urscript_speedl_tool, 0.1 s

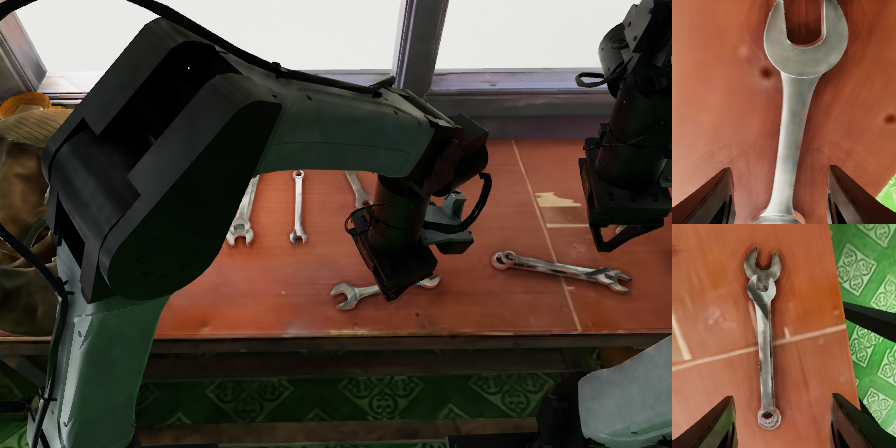R 316 430 328, 19 98 -6, -20 -2 -98, 48. L 72 530 316, -2 100 -1, 38 0 -92, 48. Camera 554, 1 80 60, 100 -2 0

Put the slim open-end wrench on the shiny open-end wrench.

speedl(in_tool([-0.005, -0.002, -0.001, 0.00, 0.00, 0.00]), a=5) # right
rq_move(130) # right
speedl(in_tool([-0.004, 0.004, 0.027, 0.00, 0.00, 0.18]), a=5) # left
rq_move(130) # left
